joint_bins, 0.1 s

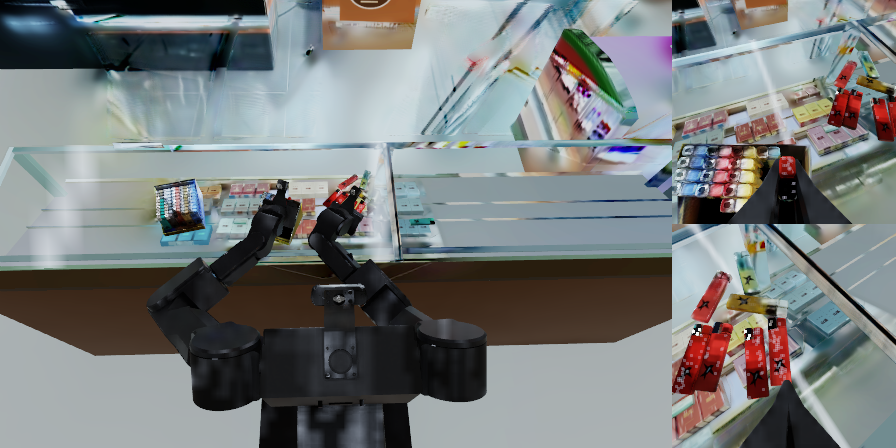R joints -33 -10 40 -67 17 -75 75, 524 -66 64, 59 -42 -69, -59 -80 -1, 0. L joints 37 -33 -54 100 44 30 -44, 533 130 118, 77 -28 -57, -34 -94 0, 9. Camera -146 20 1181, 49 -2 -87, -3 -100 1

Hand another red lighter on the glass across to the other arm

127 128 127 130 123 128 123 0 128 128 128 128 128 128 128 0
